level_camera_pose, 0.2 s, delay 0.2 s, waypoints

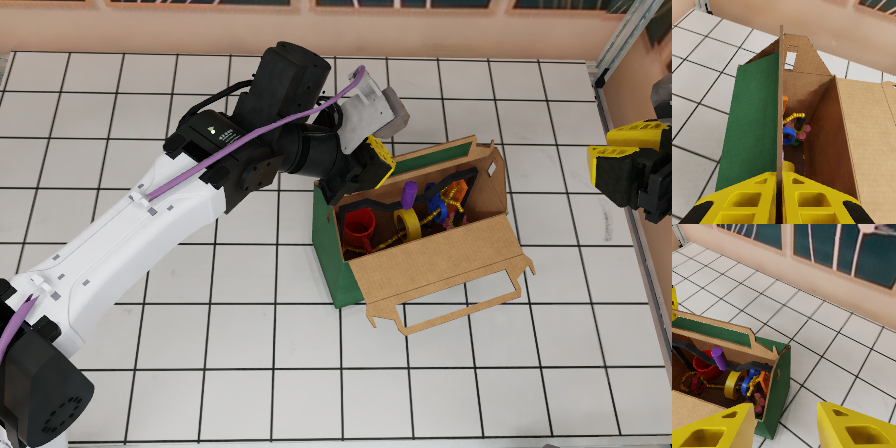R 311 497 340, -54 48 69, 79 0 61, 30. L 87 591 373, 81 54 22, 33 -12 -94, 3. Camera 859, 4 90 44, 100 -5 0
R578624335446548569579500561030 L522648343581554522533488406003

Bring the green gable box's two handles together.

R578624335446548570579501561030 L522651341579555526536493407000
